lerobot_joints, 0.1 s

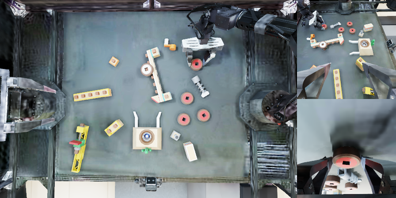R joints -47 23 16 21 75 31, 186 -190 25, -50 -1 -87, 5 -100 -1, 51. L joints 0 -61 41 0 58 0, 0 255 305, -2 -78 -63, -100 2 0, 60. Camera -1 1 700, 4 2 -100, 1 -100 -2
{"right_j1.pos": -47.2, "right_j2.pos": 23.0, "right_j3.pos": 15.6, "right_j4.pos": 20.7, "right_j5.pos": 74.6, "right_j6.pos": 30.8, "right_grip.pos": 84, "left_j1.pos": -0.4, "left_j2.pos": -61.1, "left_j3.pos": 40.9, "left_j4.pos": 0.0, "left_j5.pos": 58.4, "left_j6.pos": -0.2, "left_grip.pos": 99}

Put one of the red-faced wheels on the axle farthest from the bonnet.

{"right_j1.pos": -46.3, "right_j2.pos": 21.7, "right_j3.pos": 10.1, "right_j4.pos": 20.5, "right_j5.pos": 80.3, "right_j6.pos": 36.5, "right_grip.pos": 16, "left_j1.pos": -0.2, "left_j2.pos": -60.7, "left_j3.pos": 40.7, "left_j4.pos": 0.2, "left_j5.pos": 58.1, "left_j6.pos": -0.3, "left_grip.pos": 100}
